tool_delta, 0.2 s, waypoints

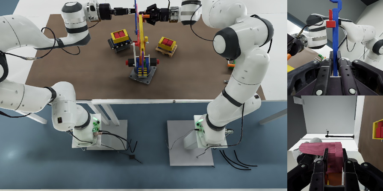R -25 695 863, -100 -2 -2, -2 100 0, 27. L -60 563 730, 100 0 2, 2 -57 -82, 9. Camera 982, -2 91 42, 100 2 0

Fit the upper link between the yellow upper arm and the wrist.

R500500500500500500473 L499486497499500482491
